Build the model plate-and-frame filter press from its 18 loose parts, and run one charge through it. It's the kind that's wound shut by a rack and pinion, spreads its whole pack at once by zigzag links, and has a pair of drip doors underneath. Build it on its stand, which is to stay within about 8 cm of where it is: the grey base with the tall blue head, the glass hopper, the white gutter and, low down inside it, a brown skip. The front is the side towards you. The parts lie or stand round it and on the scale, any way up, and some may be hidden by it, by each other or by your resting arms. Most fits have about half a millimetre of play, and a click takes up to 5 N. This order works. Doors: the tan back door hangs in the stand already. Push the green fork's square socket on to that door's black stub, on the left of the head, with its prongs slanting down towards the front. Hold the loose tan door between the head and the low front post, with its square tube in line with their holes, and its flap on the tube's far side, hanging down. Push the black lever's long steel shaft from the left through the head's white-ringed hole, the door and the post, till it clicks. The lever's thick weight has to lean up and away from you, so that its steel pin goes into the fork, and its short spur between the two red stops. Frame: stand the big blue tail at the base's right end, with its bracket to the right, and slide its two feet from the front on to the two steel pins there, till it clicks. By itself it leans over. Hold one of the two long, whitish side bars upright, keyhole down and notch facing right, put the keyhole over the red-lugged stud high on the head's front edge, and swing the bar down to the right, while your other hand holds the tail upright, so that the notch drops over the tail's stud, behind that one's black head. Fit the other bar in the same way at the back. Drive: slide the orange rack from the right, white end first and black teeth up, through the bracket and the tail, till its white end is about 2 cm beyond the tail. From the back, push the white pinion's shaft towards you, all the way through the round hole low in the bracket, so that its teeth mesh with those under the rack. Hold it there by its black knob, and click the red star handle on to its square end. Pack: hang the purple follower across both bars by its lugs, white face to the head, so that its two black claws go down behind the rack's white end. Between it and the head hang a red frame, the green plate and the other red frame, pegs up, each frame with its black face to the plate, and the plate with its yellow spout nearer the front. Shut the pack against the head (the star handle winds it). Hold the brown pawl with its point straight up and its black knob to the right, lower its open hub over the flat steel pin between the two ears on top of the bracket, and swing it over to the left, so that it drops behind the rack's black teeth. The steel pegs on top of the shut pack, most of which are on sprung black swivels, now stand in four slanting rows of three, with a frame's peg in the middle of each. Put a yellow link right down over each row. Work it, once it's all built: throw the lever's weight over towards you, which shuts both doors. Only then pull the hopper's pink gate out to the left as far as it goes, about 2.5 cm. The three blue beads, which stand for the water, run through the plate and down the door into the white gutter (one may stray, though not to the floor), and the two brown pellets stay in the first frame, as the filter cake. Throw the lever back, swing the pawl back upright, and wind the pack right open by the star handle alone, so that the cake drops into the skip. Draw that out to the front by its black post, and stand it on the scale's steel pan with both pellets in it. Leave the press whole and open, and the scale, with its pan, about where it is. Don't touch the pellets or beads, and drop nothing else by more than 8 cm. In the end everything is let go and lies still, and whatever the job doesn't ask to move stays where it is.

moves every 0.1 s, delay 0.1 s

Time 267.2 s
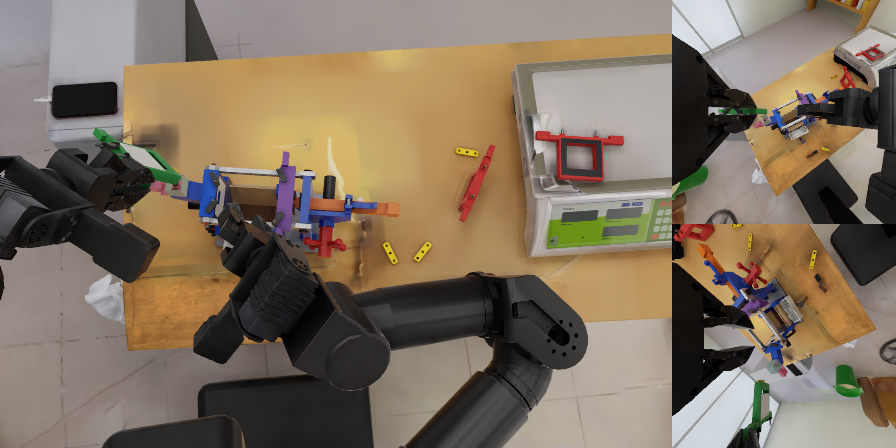C578 R468712301473579556425447539033e564692257 L438686305519591536448541425010e358642232

R526503505497505499500e518488483 L509506496502507504491e502503506
R533502507496507498500 L511506496503509505491
R538503508495508498500 L513507495503511506491
R527501506497505499500 L510505497502507504491
R527503505496505499500 L509505496502507505491
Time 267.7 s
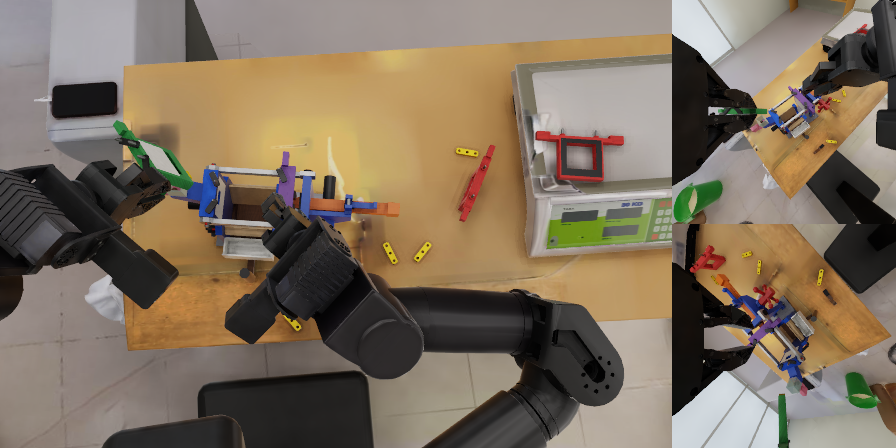C578 R484714304481583552429452551033e573689248 L443689304517591538434539435010e360642234

R532504506495507498500e513492483 L511506495503509506491
R538504508495508498500e513491481 L512507494503511507491
R526501506497506498500 L509506496502508505491
R526502506497506498500 L508506497502507505491
R531504506496506498500 L510507496503509506491
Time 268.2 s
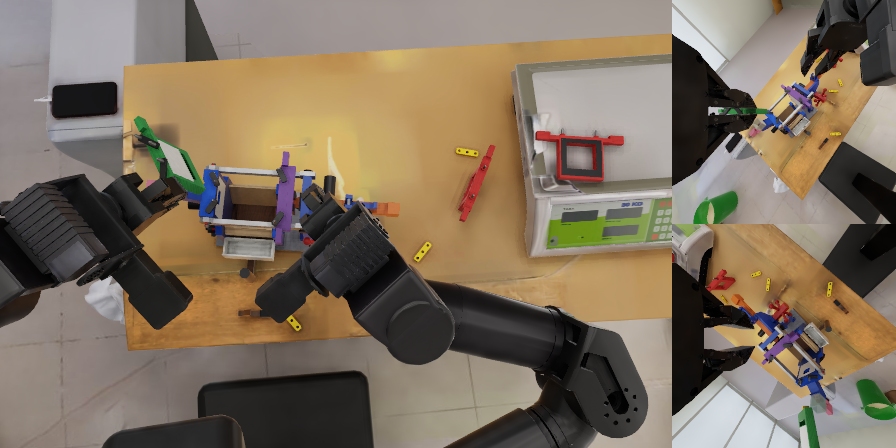C578 R498716306489587547433458561033e578687241 L447691302514590540423536448010e363641236

R538505507495508498500 L512509494503510507491
R527504505497506498500 L509507496502507505491
R526504505497506498500 L509506496501507505491e506502507
R532505505496507498500 L510507496502509506491e507503509
R538506507495508498500 L513508495502510506491
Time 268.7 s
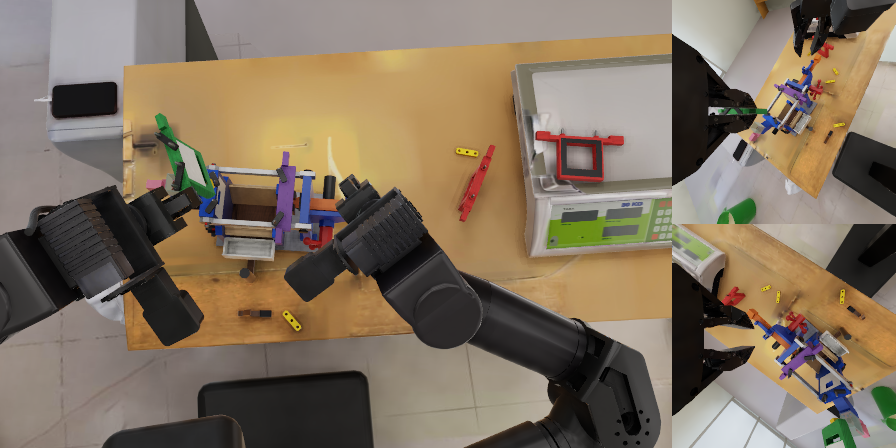C578 R513717309497590543439464571033e582686235 L452694301511590543413529461010e366641238

R527505504496505498500 L509506495502507505491
R526505504496506498500 L509506496502507505491
R532505505496507497500 L510507495502509507491
R537505507496508497500 L511508495502510507491
R526504505497506498500 L508506497502507505491
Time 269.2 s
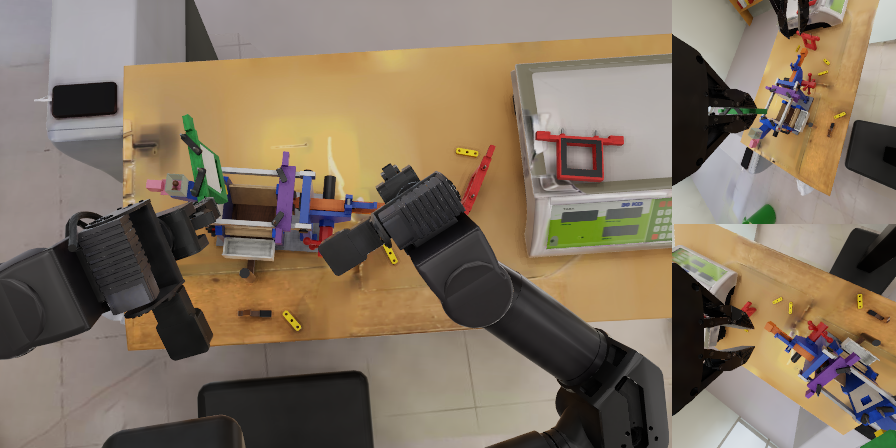C578 R529719313505593537446472579033e583686232 L457697298509589545405522476010e370640240

R526505505497506498500 L507507497502507505491
R532506505496507497500 L509508496502509507491
R538507506496509497500 L510510495502510508491
R526505505497506498500 L507507497501507505491
R526505504497506498500 L506508498501507505491
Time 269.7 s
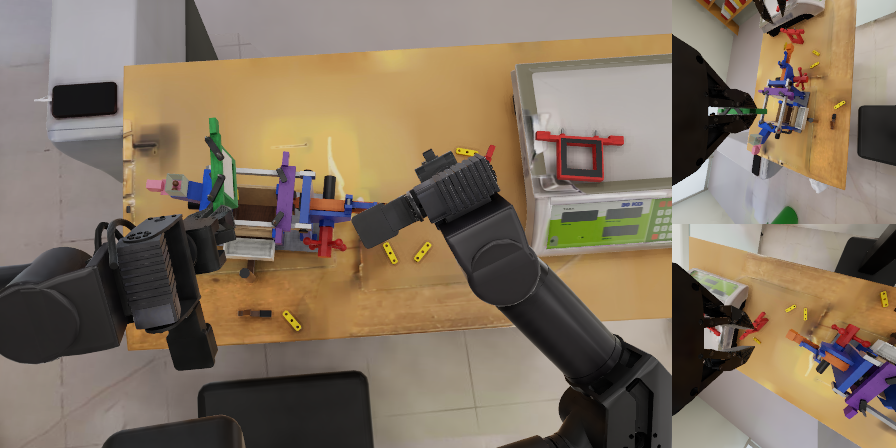C578 R544721316513594531455478587033e584686230 L461700297506588547401512491010e374639242

R532505505497507497500e500496499 L506509498502508507491
R537506506496508496500 L507512496502510508491
R527503505498506497500 L505509498501507506491e507504508
R525504505498506498500 L503508499500504503491e504506507
R530505506497507497500 L502510499500503502491
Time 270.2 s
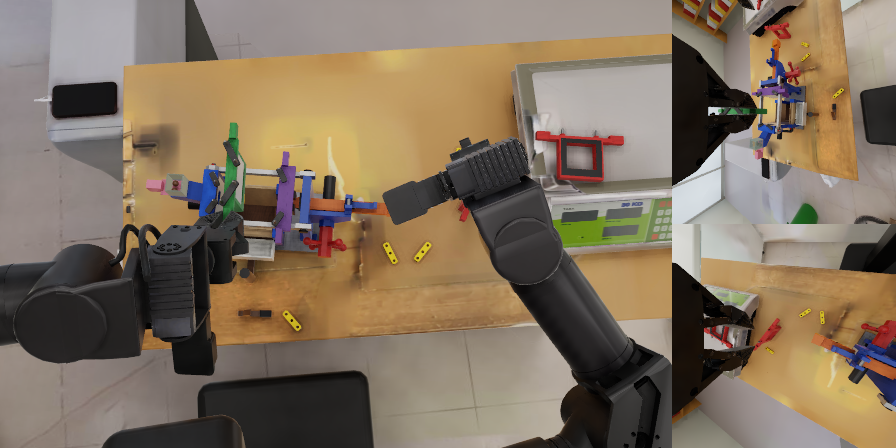C578 R558723318521595524464484592033e584686230 L463704296504587549400502504010e378640244

R536506507496509496500 L502511498501503502491
R524505505497506497500 L501509498500502502491
R524505505498506497500 L501508499
R530505506498507496500 L501509500
R535507506497509496500 L500511499
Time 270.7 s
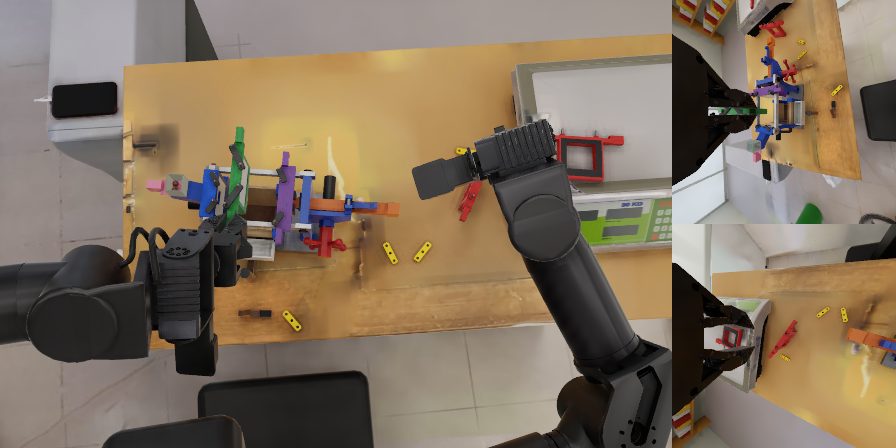C578 R573726322530594517475490596033e583686232 L463708296503587550400500507010e378641246

R524505504497506497500 L500509499
R524505504497506496500 L500504499
R530506506498508495500
R535507506497510495500
R524505505498507496500
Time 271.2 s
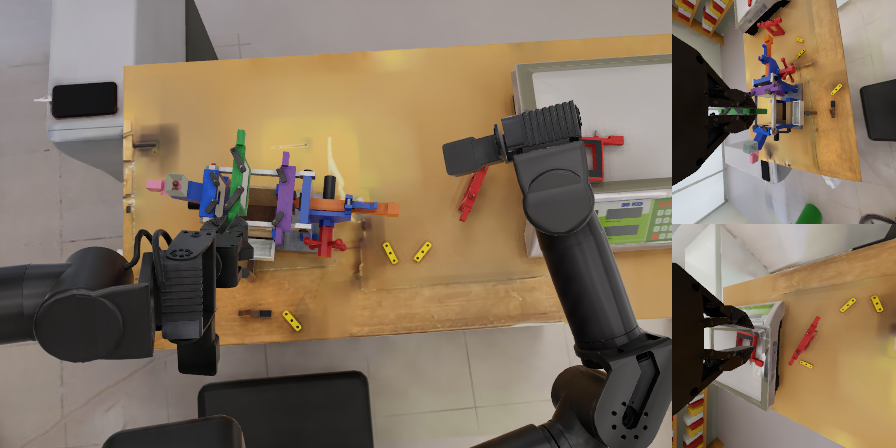C578 R589729324539592509488496599033e581686236 L463710296503587550400500507010e378642246

R521506504498507496500
R521507504498507495500
R520508503498508495500
R516507503498506496500
R513506502498505497500e495494507
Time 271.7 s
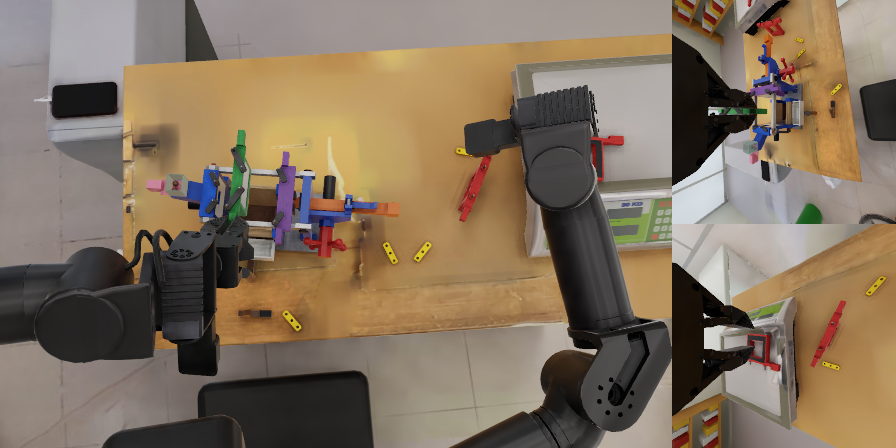C578 R600731326547588501501499600033e578686241 L463710296503587549400500507010e379642246

R509507501499503498500e497494504
R507504500
R504505500500501499500
R504506500
R504506500499502499500
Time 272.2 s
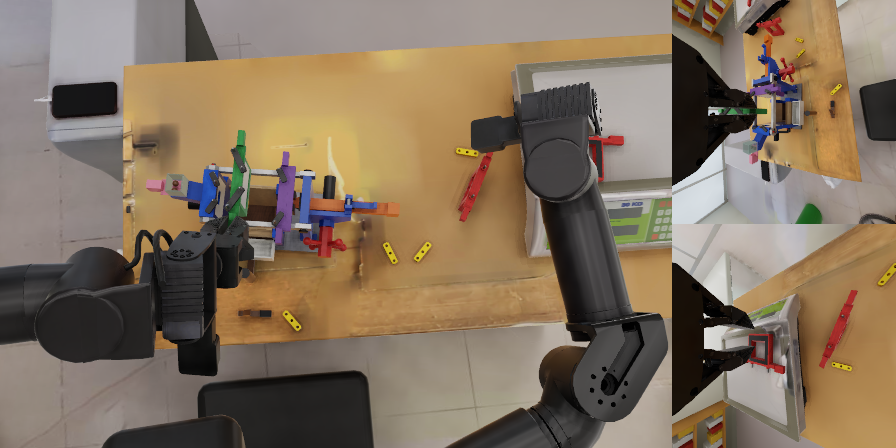C578 R604734327549587498505500600033e577685242 L463710296503587549400500507010e379642246

R504506500
R503506500
R502504499e500494499
R501502499e500493499
R502498500
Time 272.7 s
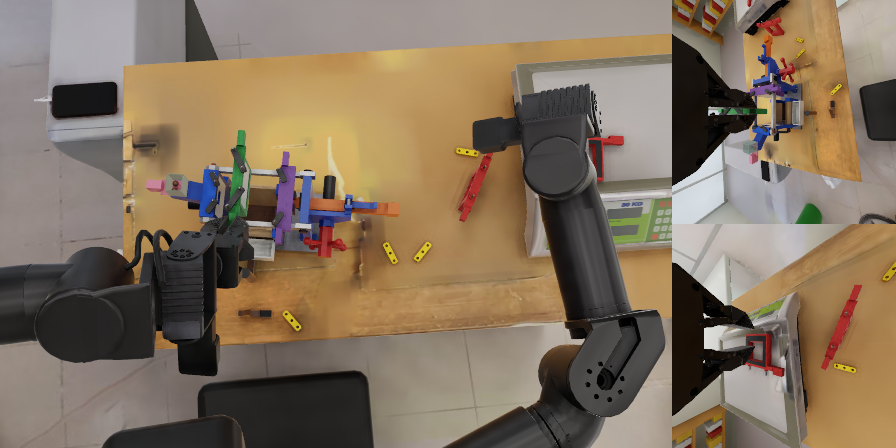C578 R606737327549587496506501600033e577685243 L463710296503587549400500507010e379642246

hold
hold
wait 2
L501506497505500500491
L501510495508500499491
L500511492508501500491
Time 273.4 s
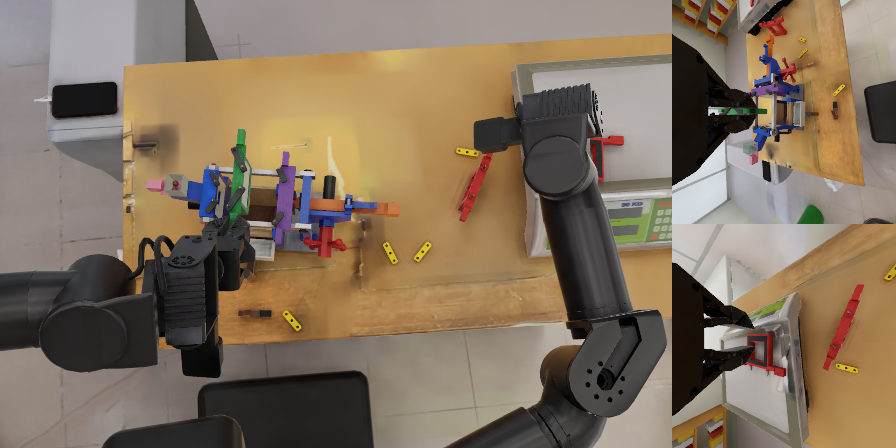C578 R606737327550587496506500600033e577684243 L464712295504585553400500506010e379641246

L499506496506501500491
L499505498
L499504500
L499504500
L499503498
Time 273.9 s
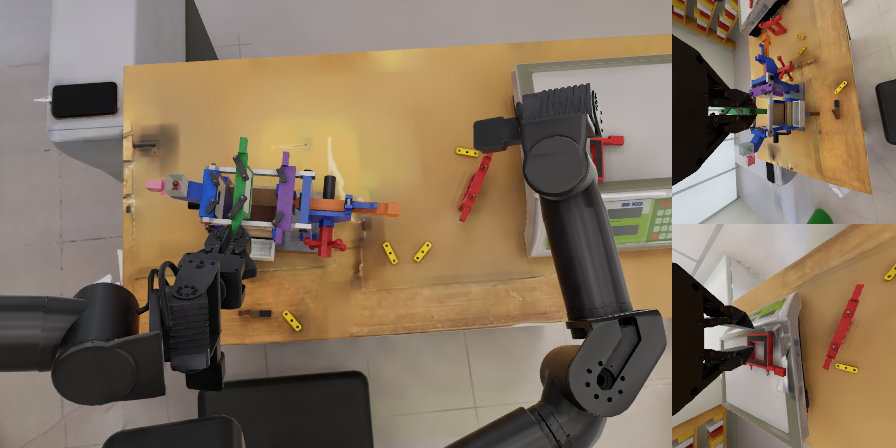C578 R606737327550587496506500600033e577684243 L464715294504581559400500507010e378641245

L499504499499500500491
L500504501498500500491
L500505502497500500491
L500505502497499500491
L500503501
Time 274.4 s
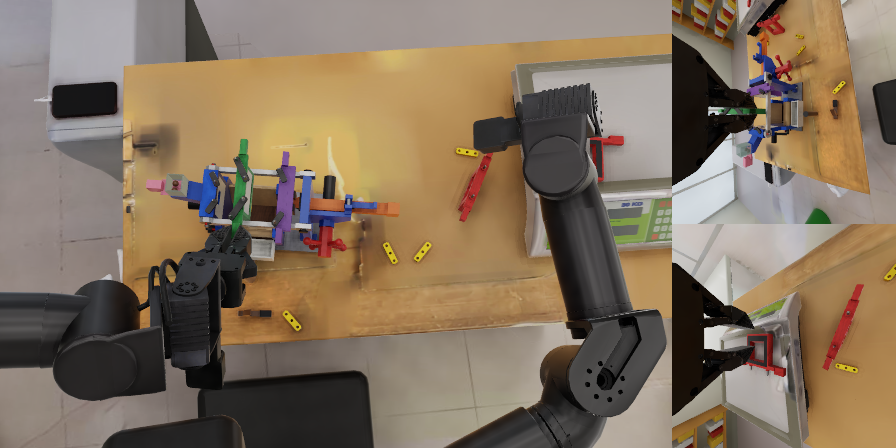C578 R606737327550587496506500600033e577684243 L464716294504582557400500507010e378641246

hold
hold
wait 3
L500504503496501501491
L500506506492501501491
L500515504494499500491
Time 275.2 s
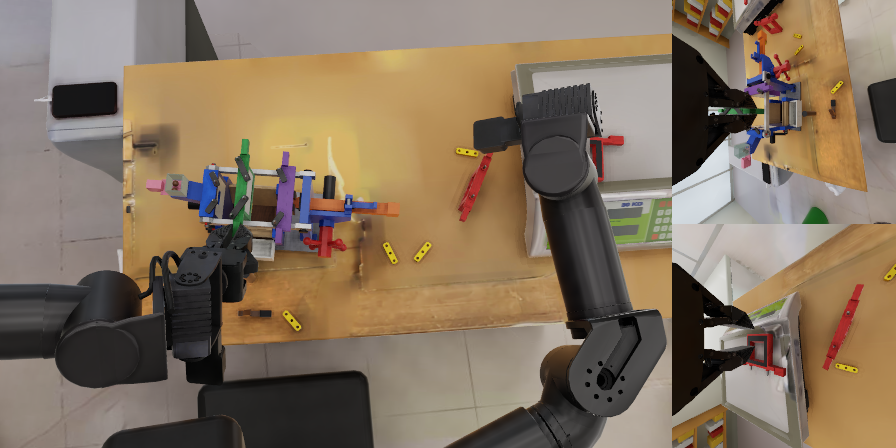C578 R606737327550587496506500600033e577684243 L464717294504585553400499508010e379642247

L500520502
L500517500
L500513500
L501512500
L500512500e499509506
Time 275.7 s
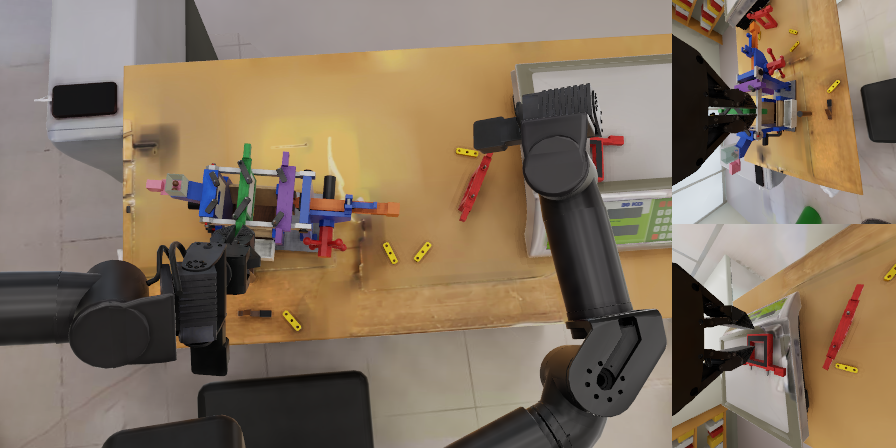C578 R606737327550587496506500600033e577684243 L464725295503587550400500507010e380645250

L500510500e498509506
L500508500
L500506500
L500507501
L500508500
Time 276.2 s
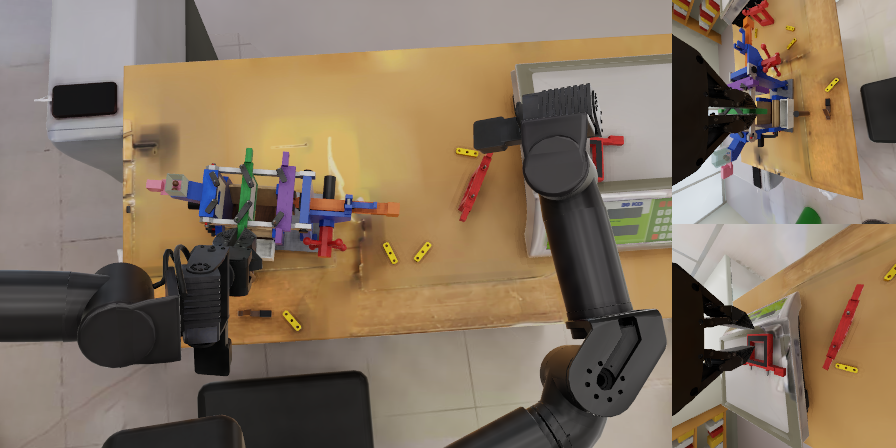C578 R606737327550587496506500600033e577684243 L464729295503587550400500507010e380648252

L501505500
L501502500
hold
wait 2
L500500500500500500514
L500500500500500500512
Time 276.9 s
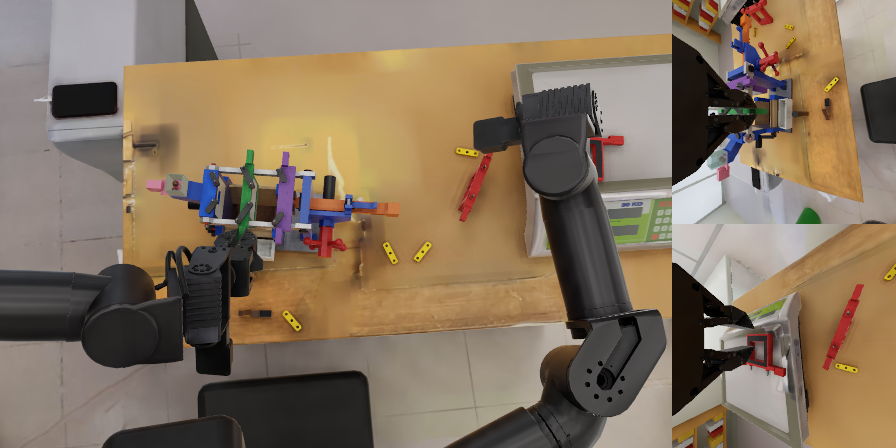C578 R606737327550587496506500600033e577684243 L464731295503587550400500507010e380649253

L500500500500500500510
hold
hold
hold
R504507500
R507513500501500499500
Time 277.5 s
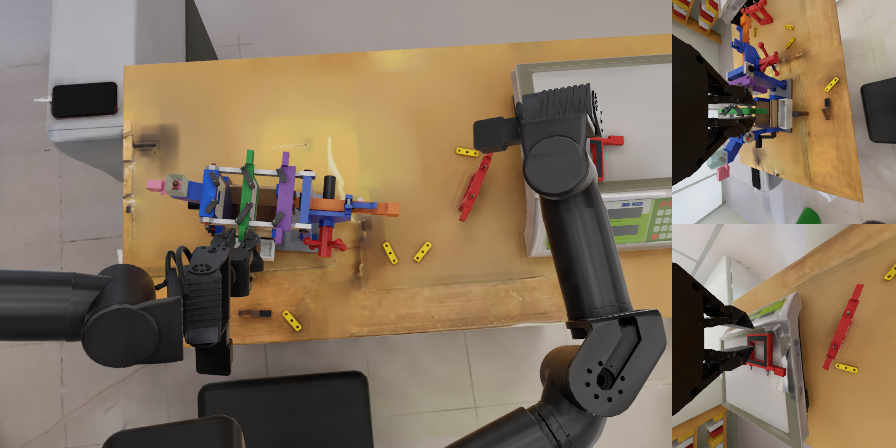C578 R606737327550587497506500600033e577684243 L464731295503587550400500507020e380649253

R508515498
R507513497
R506510498
R506509498
R505508498
